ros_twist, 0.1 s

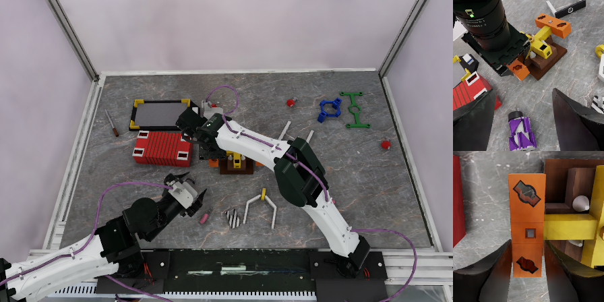R 337 77 60, 47 0 -88, 1 -100 0, 33. L 185 117 175, 78 -62 -11, -62 -71 -32, 59. Camera -172 6 956, 50 3 -86, 1 -100 -3

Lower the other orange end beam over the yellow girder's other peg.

right_twist: {linear: {x: -0.022, y: -0.021, z: -0.013}, angular: {x: -0.09, y: 0.08, z: 0.00}}
right_gripper: {position: 0.061}
left_twist: {linear: {x: 0.000, y: 0.000, z: 0.000}, angular: {x: 0.00, y: 0.00, z: 0.00}}
left_gripper: {position: 0.060}
